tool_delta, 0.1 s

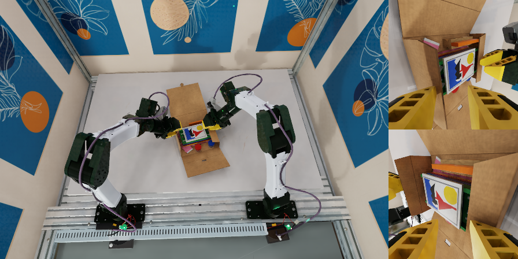R 47 879 524, -66 73 -18, 70 68 20, 36. L -95 860 499, 69 69 23, 67 -73 16, 36. Camera 956, -2 86 50, 100 2 0

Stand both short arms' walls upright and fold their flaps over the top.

R500504502498500501499 L487495498503495497499
